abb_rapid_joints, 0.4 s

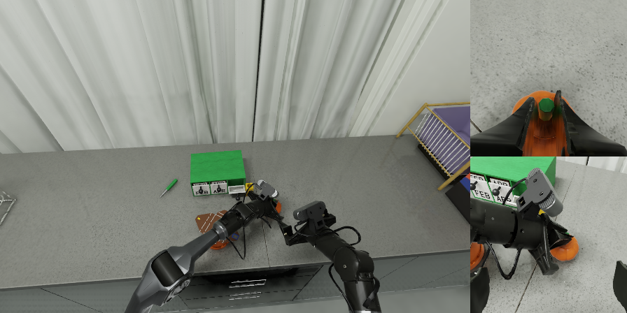R joints -8 49 -52 33 48 -36, 264 -226 218, 79 31 -53, 37 -93 0, 95. L joints -52 129 -113 3 24 -8, 406 -205 70, 53 -62 -58, -77 -64 -1, 11. Camera -50 -27 854, 66 -4 -75, -7 -100 0
T_ROB_R: MoveAbsJ [-7.9,48.5,-52.3,32.6,47.9,-35.9], vmax, fine, tool0;
T_ROB_R: g_MoveTo 94.7;
T_ROB_L: MoveAbsJ [-52.3,129.0,-113.0,3.0,23.9,-8.2], vmax, fine, tool0;
T_ROB_L: g_MoveTo 10.6;

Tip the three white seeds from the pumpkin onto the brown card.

T_ROB_R: g_MoveTo 54.0;
T_ROB_L: MoveAbsJ [-52.1,129.1,-113.1,1.2,24.2,-6.5], vmax, fine, tool0;
T_ROB_L: g_MoveTo 33.6;
